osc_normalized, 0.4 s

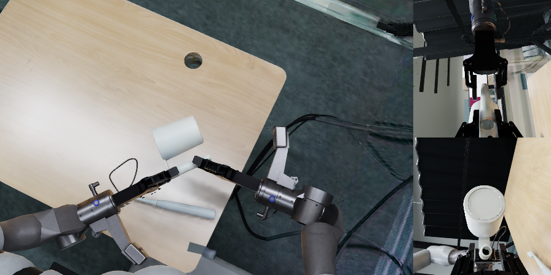R 344 131 173, -6 100 2, 13 3 -99, 36. L 300 172 170, 78 -62 8, 13 3 -99, 22. Camera 108 -1 1227, 27 13 -95, 44 -90 0

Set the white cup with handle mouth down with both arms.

[-0.007, 0.005, 0.010, 0.006, 0.000, 0.003, 1.00, 0.000, 0.000, 0.000, 0.000, 0.000, 0.000, 1.00]
